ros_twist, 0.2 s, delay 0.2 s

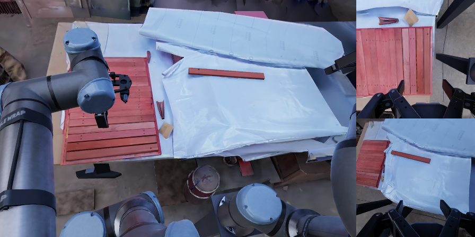R 309 -540 439, 31 23 -92, 15 -97 -19, 88. L 359 190 232, 0 0 -100, -100 0 0, 87. Camera -74 85 870, 52 -19 -83, -18 -98 11

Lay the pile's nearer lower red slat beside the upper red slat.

right_twist: {linear: {x: 0.000, y: 0.000, z: 0.000}, angular: {x: 0.00, y: 0.00, z: 0.00}}
right_gripper: {position: 0.088}
left_twist: {linear: {x: 0.000, y: 0.002, z: -0.001}, angular: {x: 0.00, y: 0.00, z: 0.00}}
left_gripper: {position: 0.088}
